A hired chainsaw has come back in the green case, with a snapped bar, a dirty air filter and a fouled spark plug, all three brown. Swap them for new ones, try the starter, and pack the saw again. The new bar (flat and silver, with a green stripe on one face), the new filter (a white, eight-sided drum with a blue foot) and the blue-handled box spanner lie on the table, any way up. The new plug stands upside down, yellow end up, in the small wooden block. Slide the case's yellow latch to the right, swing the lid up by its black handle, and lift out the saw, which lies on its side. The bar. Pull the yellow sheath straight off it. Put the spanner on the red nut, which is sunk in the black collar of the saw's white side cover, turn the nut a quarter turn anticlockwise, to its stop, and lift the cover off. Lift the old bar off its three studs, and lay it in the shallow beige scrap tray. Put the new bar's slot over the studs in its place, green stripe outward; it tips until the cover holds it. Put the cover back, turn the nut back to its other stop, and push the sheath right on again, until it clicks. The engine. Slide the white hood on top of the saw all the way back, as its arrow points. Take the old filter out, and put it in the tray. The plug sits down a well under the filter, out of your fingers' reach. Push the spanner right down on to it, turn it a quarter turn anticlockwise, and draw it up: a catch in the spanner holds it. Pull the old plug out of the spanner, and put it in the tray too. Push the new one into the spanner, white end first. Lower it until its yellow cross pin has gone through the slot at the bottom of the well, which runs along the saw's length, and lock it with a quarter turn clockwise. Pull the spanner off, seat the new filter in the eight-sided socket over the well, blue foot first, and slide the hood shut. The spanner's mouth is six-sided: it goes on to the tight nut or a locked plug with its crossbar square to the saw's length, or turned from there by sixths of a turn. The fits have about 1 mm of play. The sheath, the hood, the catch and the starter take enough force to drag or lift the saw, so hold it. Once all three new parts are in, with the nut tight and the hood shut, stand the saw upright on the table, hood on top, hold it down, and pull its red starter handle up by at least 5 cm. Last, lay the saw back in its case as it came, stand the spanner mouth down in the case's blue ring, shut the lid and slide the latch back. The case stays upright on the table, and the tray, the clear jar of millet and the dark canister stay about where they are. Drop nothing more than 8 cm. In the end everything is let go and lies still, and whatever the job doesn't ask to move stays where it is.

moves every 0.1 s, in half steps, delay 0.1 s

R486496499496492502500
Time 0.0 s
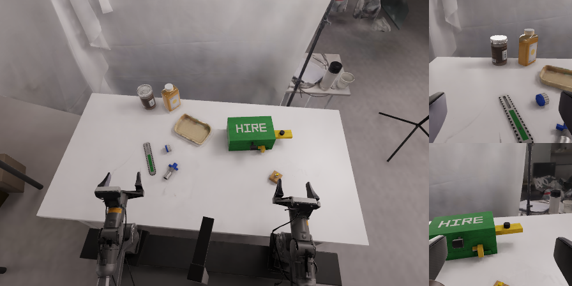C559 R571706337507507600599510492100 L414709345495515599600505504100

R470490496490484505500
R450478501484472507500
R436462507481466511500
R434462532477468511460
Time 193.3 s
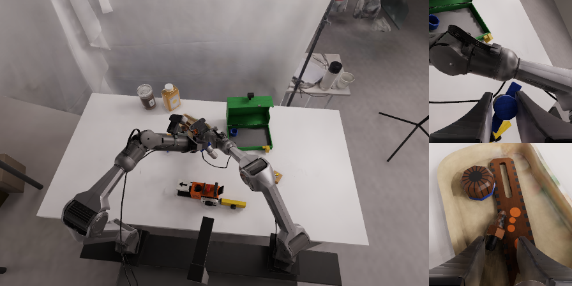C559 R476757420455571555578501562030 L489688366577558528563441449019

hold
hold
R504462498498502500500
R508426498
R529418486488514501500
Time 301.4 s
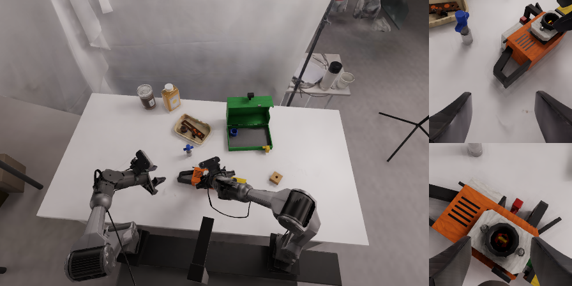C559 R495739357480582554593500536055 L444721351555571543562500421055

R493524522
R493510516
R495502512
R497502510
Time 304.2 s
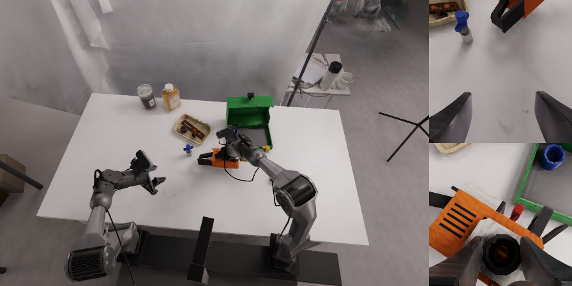C559 R517733385488591539592495538035 L444721351555571543562500421055

R539460560508490508490
R548458565508488508490
R535460554510492507490
R537458552512490507490
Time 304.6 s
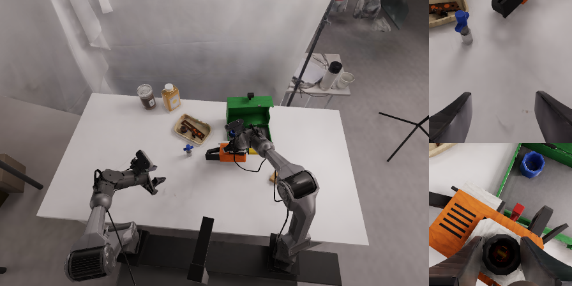C559 R525733392486592537591497542035 L444721351555571543562500421055

R543456556515490509490
R553456561515488509490
R543456554514492507490
R545454552516492507490
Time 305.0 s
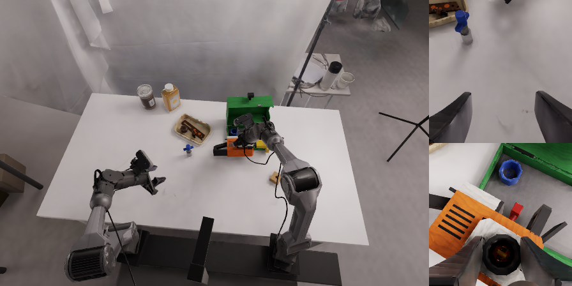C559 R534732400482591537589499546035 L444721351555571543562500421055

R549452551518492507490
R557448557520490507490
R545448550520492507490
R545448546522492507490
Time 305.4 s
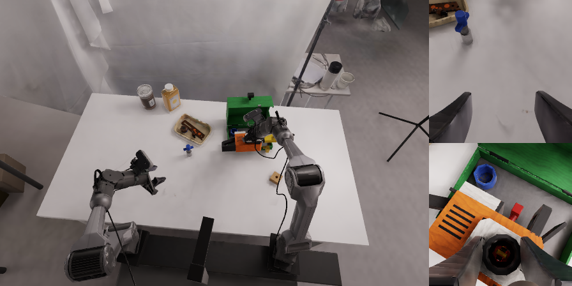C559 R543732406479590538587499550035 L444721351555571543562500421055

R542450542522492505490
R540450542522492505490
R536450540520496505490
R522450531518498505490
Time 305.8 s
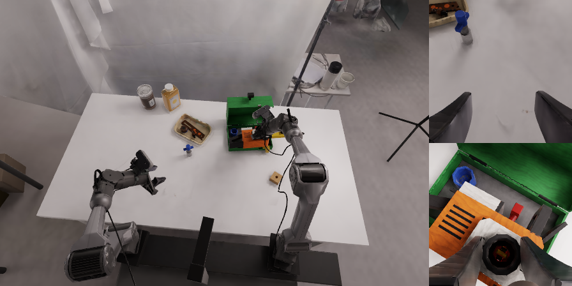C559 R553732411475587542584498554035 L444721351555571543562500421055

R507462524516498505490
R499470518514498503490
R497474518514500503490
R499476518514502503490
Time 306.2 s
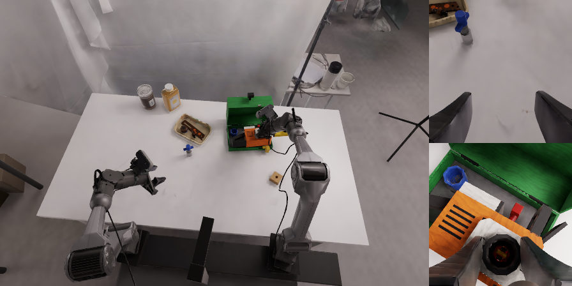C559 R554733412474587542583498555035 L444721351555571543562500421055

R499472518514502503490
R497472516514502503490
R497474514514502503490
R497476514514502503490
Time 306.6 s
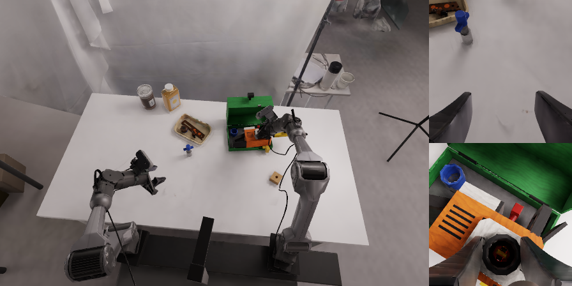C559 R555735413474586543583498555035 L444721351555571543562500421055

R497476514512502503490
R495472514512502503490
R495472514512502501490
R495472512512502501490
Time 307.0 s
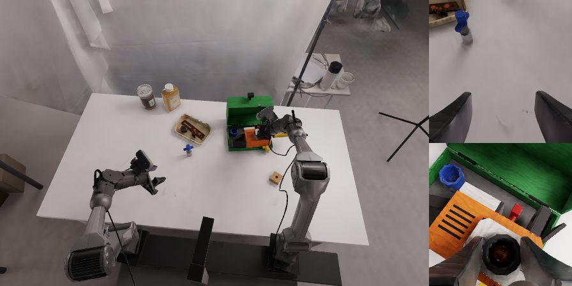C559 R555735413473586544583498555035 L444721351555571543562500421055

R495472512512502501490
R495472512512502501490
R497474512510502501490
R498474508508500502490
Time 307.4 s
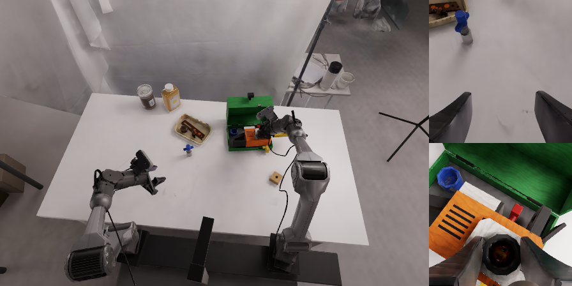C559 R555735414474585546584497554035 L444721351555571543562500421055

R496476504
R496480502
R498486502
R500492502
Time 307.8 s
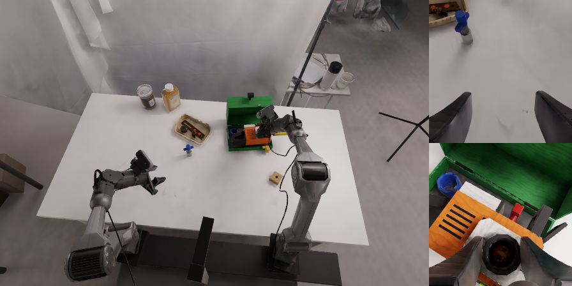C559 R555733415473584548584496554035 L444721351555571543562500421055

R500496500
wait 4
R496500502500502500490
R492502504502502500490
R496512504
R498524504
R498532502
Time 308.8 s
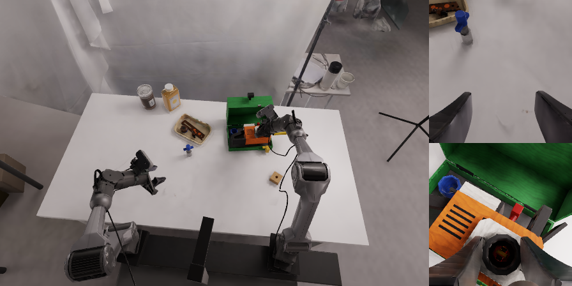C559 R554732415473583549584496554035 L444721351555571543562500421055

R498540500
R492538496
R486536497
R490536497496502502490
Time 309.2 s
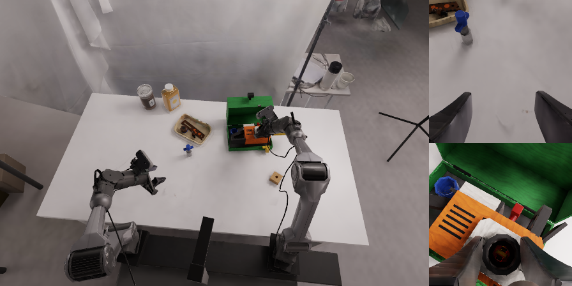C559 R554734415473582550584495553035 L444721351555571543562500421055

R498538496
R504538498496502504490
R506538498496502506490
R506538498496500506490
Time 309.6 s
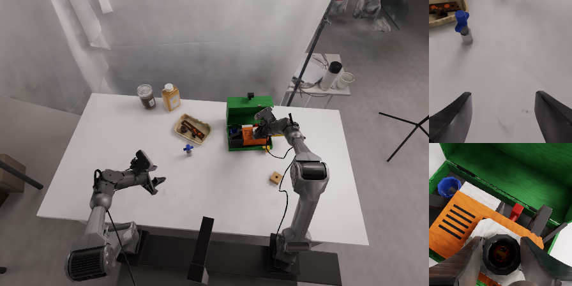C559 R552737415471581550584497554035 L444721351555571543562500421055

R508534498496502504490
R508530496
R506526496
R506526494
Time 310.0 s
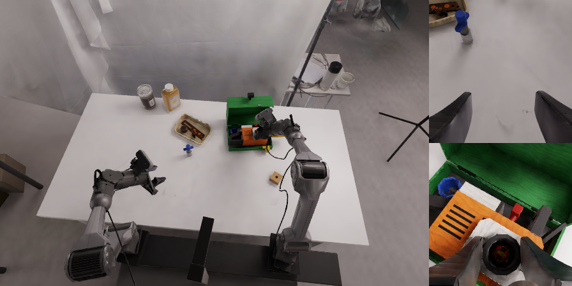C559 R552738416469580551584499554035 L444721351555571543562500421055

R506526494
R506526494494502500490
R506520496
R504512498
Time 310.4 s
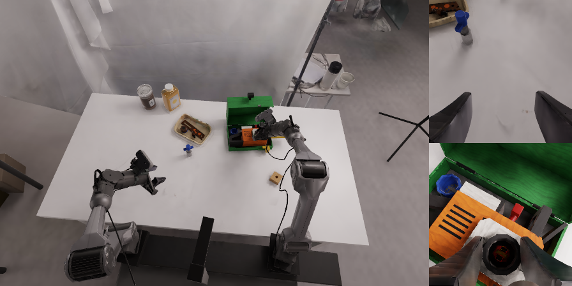C559 R553740415469581550585500553035 L444721351555571543562500421055

R502506498
hold
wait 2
R500500498500500500522
R500500498500500500522
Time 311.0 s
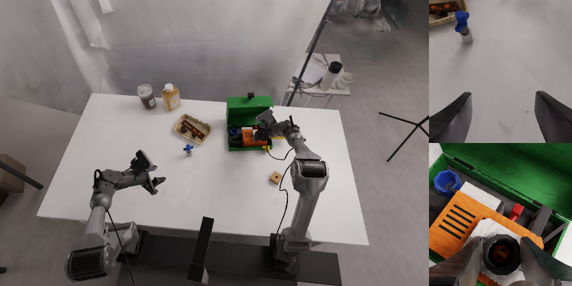C559 R553741415469581549585500553036 L444721351555571543562500421055

R500500500500500500517
R500508496
R500514494
R500514494
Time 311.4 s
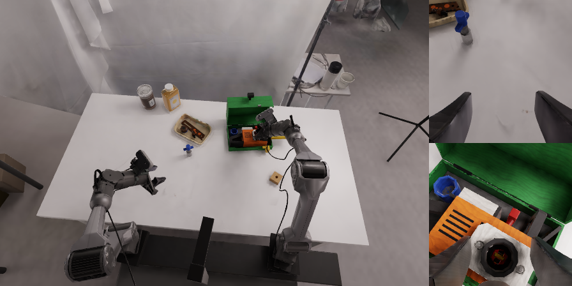C559 R553739416470580551585499552055 L444721351555571543562500421055

R500512494
R507480474
R515446453
R484450457496494498500
R449468475496490498500
R427492486494488498500
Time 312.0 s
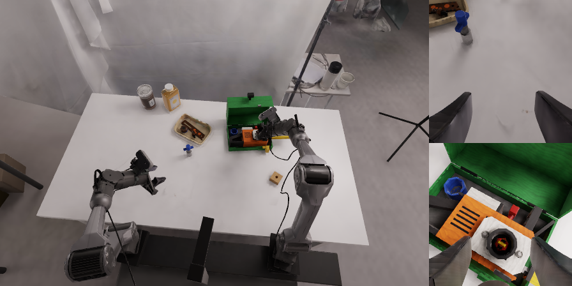C559 R553732412469581550585499553055 L444721351555571543562500421055

R409500491494486498500
R406502495496488498500
R406506497496488498500
R430510498496492498500
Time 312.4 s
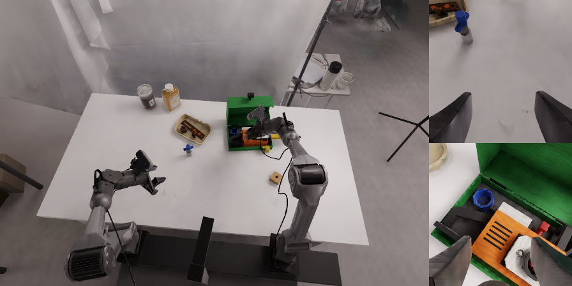C559 R540731411466581547581500558055 L444721351555571543562500421055

R432508496498492498491
R425508492498490498491
R413508491498490498495
R432508494498492498500
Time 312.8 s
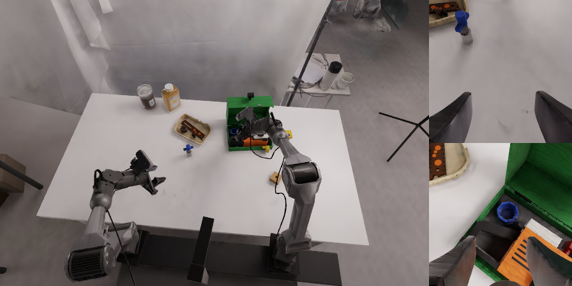C559 R527731410464582544578501562046 L444721351555571543562500421055

R431508490498492498500
R425506488500492498500
R415506485500490498500
R431506486500492498500
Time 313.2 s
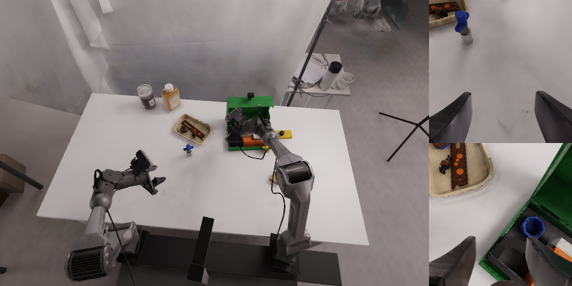C559 R517731409462582543576501565046 L444721351555571543562500421055

R431506486500492498500
R427506482500492498500
R419506480500492498500
R433506482500492498500
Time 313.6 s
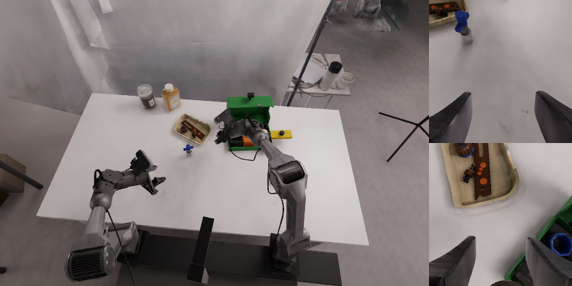C559 R505731406461582541573501568046 L444721351555571543562500421055

R433506478500492498500
R428506474502492498500
R420506472502492498500
R435506476502494498500
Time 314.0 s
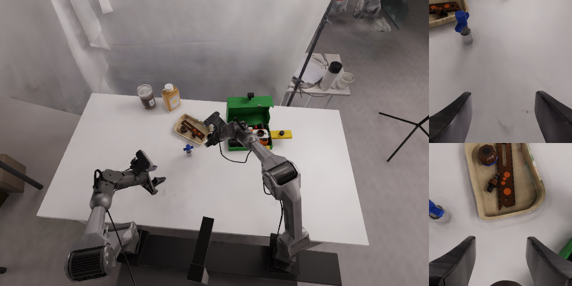C559 R492732402459582539570501571046 L444721351555571543562500421055

R434504474502494500500
R432504472502494500500
R430502472502492500500
R436502473502492500500
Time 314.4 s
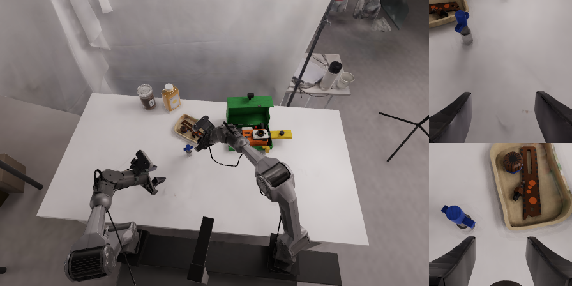C559 R483732398458582538568501573046 L444721351555571543562500421055

R447504477502494500500
R457506480
R463506482502496500500
R469506486
